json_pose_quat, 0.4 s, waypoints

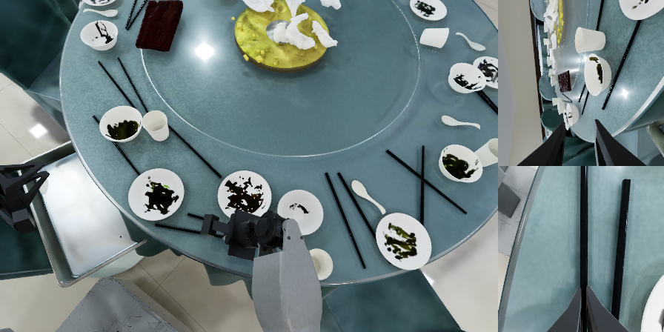R 512 -130 14, -20 45 -87, 91 42 1, 5. L 378 259 165, 93 0 -36, -36 -6 -93, 26. Camera 421 -213 737, 36 19 -91, 57 -82 5
{"right": {"position": [0.512, -0.130, 0.014], "rotation": [0.214, -0.518, -0.816, -0.141], "gripper": 0.005}, "left": {"position": [0.378, 0.259, 0.165], "rotation": [0.388, -0.598, 0.567, -0.413], "gripper": 0.026}}

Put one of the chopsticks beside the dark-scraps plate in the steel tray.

{"right": {"position": [0.513, -0.132, 0.071], "rotation": [0.212, -0.523, -0.814, -0.138], "gripper": 0.000}, "left": {"gripper": 0.027}}
